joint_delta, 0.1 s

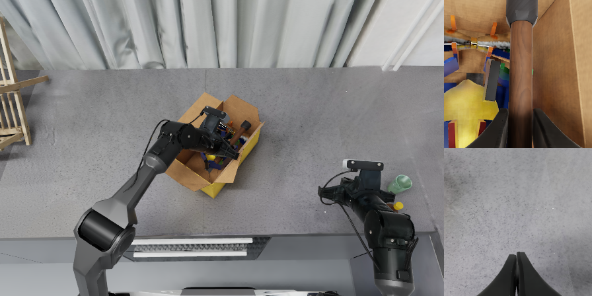R joints -8 56 -56 4 51 -4, 274 -314 177, 67 -5 -74, -8 -100 0, 0. L joints -30 115 -105 -24 55 12, 414 -27 97, 27 -52 -81, -59 -75 29, 18. Camera 6 -14 864, 47 0 -88, 0 -100 0

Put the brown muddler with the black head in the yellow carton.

L500505502501498498486
